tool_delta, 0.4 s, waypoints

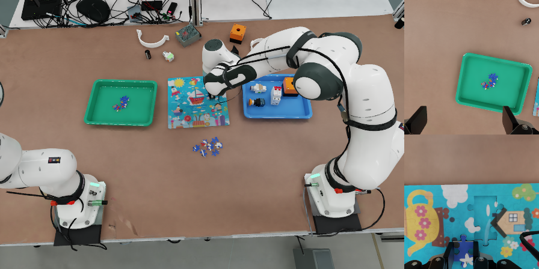R 30 1058 692, 0 100 0, 6 0 -100, 26. L -513 570 743, -4 100 0, 99 4 14, 90. Camera 1076, -1 91 41, 100 1 0

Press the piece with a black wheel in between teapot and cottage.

R499500499500500501513 L500500500
